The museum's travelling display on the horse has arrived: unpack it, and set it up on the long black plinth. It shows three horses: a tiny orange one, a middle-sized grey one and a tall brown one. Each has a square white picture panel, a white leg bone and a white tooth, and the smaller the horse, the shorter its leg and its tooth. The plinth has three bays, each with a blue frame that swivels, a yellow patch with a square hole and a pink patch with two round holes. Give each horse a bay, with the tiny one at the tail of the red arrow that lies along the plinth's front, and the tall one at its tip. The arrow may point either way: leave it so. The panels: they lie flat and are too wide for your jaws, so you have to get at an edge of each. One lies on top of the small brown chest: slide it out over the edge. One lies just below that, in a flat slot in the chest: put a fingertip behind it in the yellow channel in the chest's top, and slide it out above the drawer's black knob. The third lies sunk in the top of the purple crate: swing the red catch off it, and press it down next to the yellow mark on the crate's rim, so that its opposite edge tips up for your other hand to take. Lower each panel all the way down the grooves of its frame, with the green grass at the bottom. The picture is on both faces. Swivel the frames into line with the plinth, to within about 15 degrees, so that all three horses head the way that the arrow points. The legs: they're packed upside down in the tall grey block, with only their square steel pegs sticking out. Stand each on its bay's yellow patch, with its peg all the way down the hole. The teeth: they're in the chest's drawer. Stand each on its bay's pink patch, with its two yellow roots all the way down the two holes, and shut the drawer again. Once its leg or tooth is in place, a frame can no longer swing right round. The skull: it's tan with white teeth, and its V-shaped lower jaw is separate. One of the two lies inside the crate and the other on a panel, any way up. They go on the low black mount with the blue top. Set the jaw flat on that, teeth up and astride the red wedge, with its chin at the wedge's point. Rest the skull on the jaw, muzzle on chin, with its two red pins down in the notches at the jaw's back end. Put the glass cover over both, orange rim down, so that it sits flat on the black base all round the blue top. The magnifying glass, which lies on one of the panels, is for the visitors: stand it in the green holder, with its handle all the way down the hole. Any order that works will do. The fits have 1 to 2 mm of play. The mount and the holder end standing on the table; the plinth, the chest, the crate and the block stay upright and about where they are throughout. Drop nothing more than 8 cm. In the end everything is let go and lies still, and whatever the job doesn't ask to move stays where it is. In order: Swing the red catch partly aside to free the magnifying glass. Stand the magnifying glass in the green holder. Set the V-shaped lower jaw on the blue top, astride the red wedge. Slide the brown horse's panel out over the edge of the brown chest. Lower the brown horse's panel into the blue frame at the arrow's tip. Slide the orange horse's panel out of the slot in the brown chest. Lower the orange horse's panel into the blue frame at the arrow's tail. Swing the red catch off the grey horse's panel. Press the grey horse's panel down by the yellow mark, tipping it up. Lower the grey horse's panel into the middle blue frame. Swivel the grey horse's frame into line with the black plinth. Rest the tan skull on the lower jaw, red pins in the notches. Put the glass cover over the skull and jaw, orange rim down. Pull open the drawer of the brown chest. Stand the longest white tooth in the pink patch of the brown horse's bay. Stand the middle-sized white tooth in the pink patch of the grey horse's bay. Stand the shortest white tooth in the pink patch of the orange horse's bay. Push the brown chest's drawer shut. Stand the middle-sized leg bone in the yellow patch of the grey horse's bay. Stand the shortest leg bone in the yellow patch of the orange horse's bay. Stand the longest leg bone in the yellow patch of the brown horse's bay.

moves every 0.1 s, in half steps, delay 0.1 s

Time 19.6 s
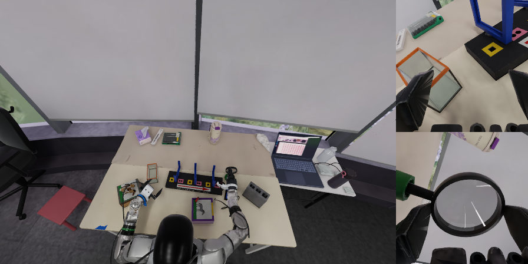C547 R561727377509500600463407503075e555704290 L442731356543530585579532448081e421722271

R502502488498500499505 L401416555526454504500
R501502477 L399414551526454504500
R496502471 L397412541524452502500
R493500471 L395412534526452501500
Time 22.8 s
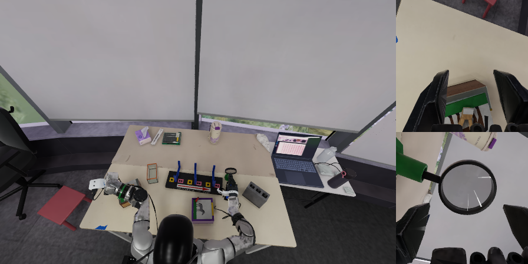C547 R561727367509501600462407504080e560702282 L379721340453588501479488597048e436688316

L590508527487522466500
L568500521490520475500
L537492515495514490500
L514484512497510500500e509478502
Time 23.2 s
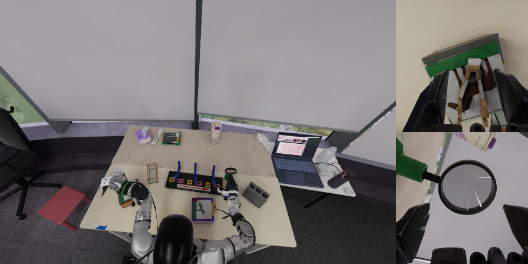C547 R561727367509501600462407504080e560702282 L395726343476597498487499599048e440684318

L499480510499506507500e504480501
L495480509501504508500
L494480508501504508500
L495478509502504507500
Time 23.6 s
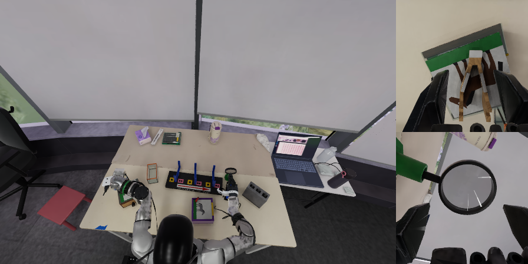C547 R561727367509501600462407504080e560702282 L396726343477597496488501599048e440683318

L495482509502504507500
L496488505
L496494502
hold
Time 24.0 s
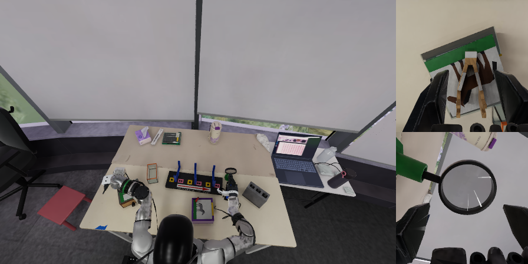C547 R561727367509501600462407504080e560702282 L396724344474597498490500599048e441682318

hold
hold
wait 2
R483496486502494504500 L496516499
R464490472505488507500 L492534501
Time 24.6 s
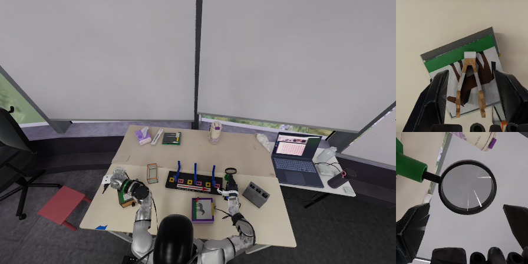C547 R561727366509501600462407504080e560702282 L395724344474597498490499600048e440682318

R432476453508478515500 L488544498
R409466441512470520500 L490542502
R394460436513464524500 L493534502
R387460438515462526500 L494530500
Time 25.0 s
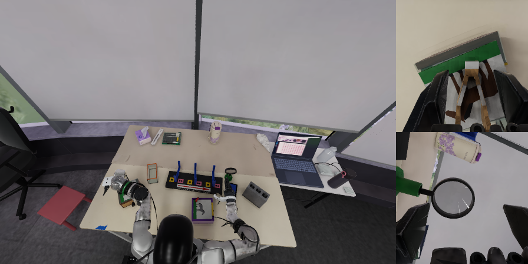C547 R550724357496498600470405497080e563699276 L393730344473596497491500600048e439686317

R385458444516460527494 L497520500
R385458447518458526494 L499512502
R373460452515454529491 L500506500500498497460
R370464458512454529494 L500506497498498499460e499492502
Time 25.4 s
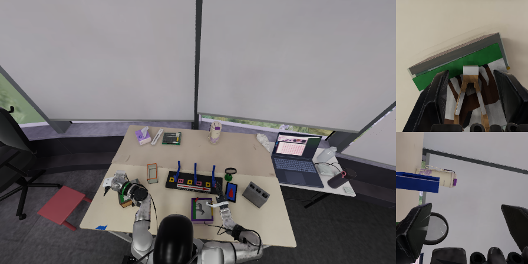C547 R535717349479487597484403484075e564698273 L393732344473596498491500600048e438687317

R375460467512458526492 L500484497498498499468
R375456475513458524494e478546520 L500460494498498499486
R375456480512460523500e470552529 L500444497498498499487
R380450487513464522500 L501444496498500499487
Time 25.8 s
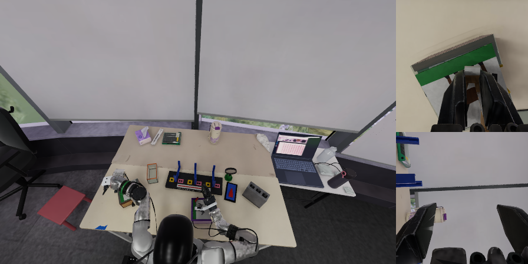C547 R510710343457473586509404475065e561704276 L393728345474596499490499599014e438683317

R403456491511472518500 L501466496
R424472490508478512500 L501486496
R457490492503486505500 L501498498
R477498493502492501500
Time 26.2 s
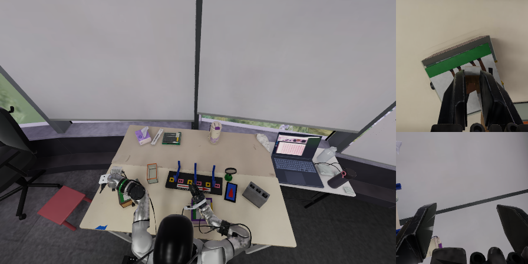C547 R495702343448463577522407470065e556710282 L393722344474597498490499599014e438679317

R490502494
R490500494
R490498494
R491498492
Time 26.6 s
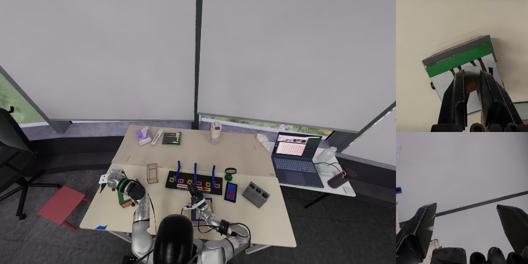C547 R494702343447462576523407470065e555711283 L393722344474597498490499599014e438679317

R492498494
R494498495
hold
hold
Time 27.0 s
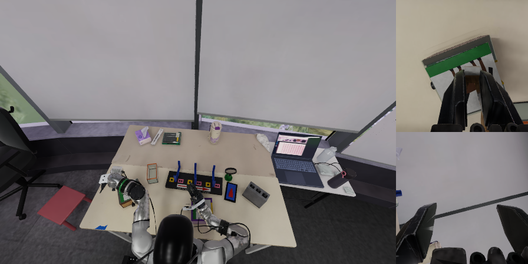C547 R493702342446462575524407470065e555711283 L393722344474597498490499599014e438679317

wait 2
L497500500502498501490e500502500
L489500501503494505490e500508500
L476498501508490512490e500514500
L461496503514484517490e500524500
L448488506520482525490e500530500
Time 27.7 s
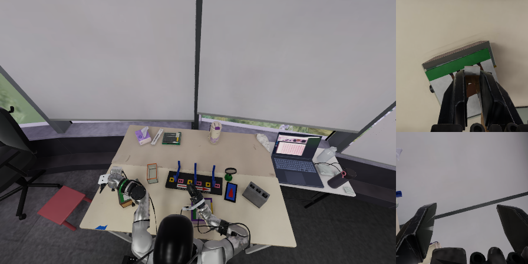C547 R492702342446462575524407471065e555711283 L391722344471596498487498599014e438680317

L437476512528480535490e498536499
L432462518535482543490e501542498
L430444524539486549490e500548494
L436424535546494555490e499552492
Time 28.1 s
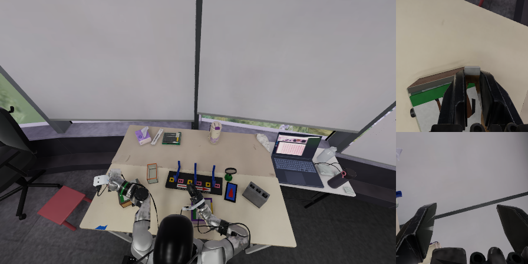C547 R492702342446462575524407471065e555711283 L380719346451587508478479595014e438688317

L453406549550502561490e499556489
L477392564555514565490e502558486
L509382579558528565490e503560481
L548380588559540561490e502560476
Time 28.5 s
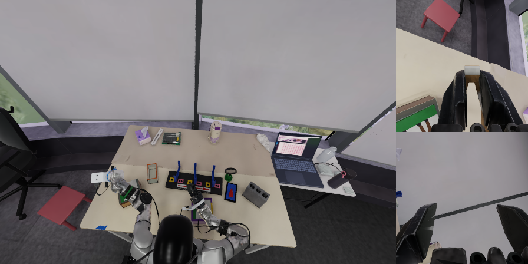C547 R492702342446462575524407471065e555711283 L373705355426559531495449586014e438698314

L591388593558554555490e502562470
L632402594558566546490e503562466
L671422586554576535490e504560461
L701446569550584524490e504556459
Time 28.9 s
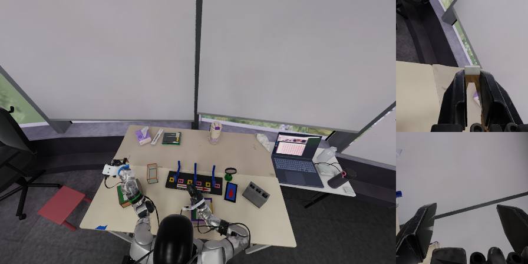C547 R492702342446462575524407471065e555711283 L390690372431520569539430560014e439710309

L721470543543590511490e505554454
L728488516538590498490e506550450
L724500486533588486490e506546450
L711506462526584475490e507540448
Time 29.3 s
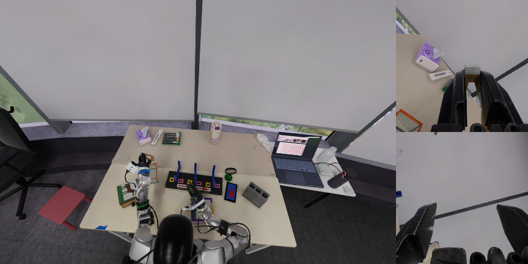C547 R492702342446462575524407471065e555711283 L429688380477499597564425514014e440719300

L688508442520578467490e507536451
L661504432514570462490e508530454
L630502427508560462490e508524457
L601496428506548463490e506520463
